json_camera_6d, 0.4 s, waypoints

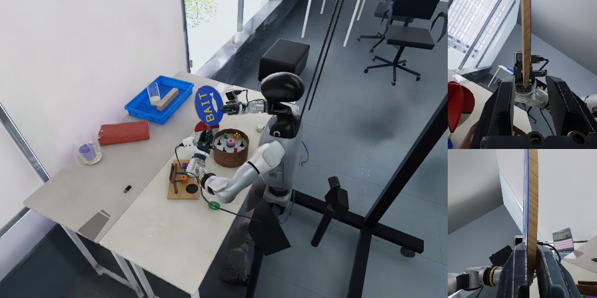R -12 -173 1212, -66 11 -74, -74 8 67, 6. L -67 -74 1136, 24 -91 35, 74 -6 -66, 25. Camera 966, 1 -71 -70
{"right": {"position": [-0.012, -0.173, 1.212], "rotation": [-0.135, -0.990, -0.030, -0.735, 0.080, 0.673], "gripper": 0.006}, "left": {"position": [-0.067, -0.074, 1.136], "rotation": [-0.624, -0.418, -0.660, 0.745, -0.063, -0.664], "gripper": 0.025}}

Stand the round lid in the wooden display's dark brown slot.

{"right": {"position": [-0.012, -0.179, 1.207], "rotation": [-0.112, -0.992, -0.050, -0.749, 0.051, 0.661], "gripper": 0.000}, "left": {"position": [-0.070, -0.078, 1.131], "rotation": [-0.619, -0.409, -0.671, 0.750, -0.054, -0.659], "gripper": 0.026}}
